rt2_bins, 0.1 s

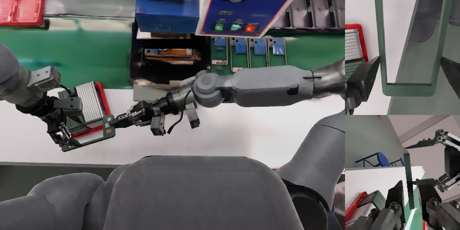R 191 198 243, -34 93 -11, 33 23 92, 19. L 163 296 237, -32 -23 -92, -90 -23 38, 76. Camera 110 24 880, 18 0 -98, 2 -100 0

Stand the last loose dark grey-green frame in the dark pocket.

0 128 128 127 129 127 128 255 128 128 128 128 128 128 67
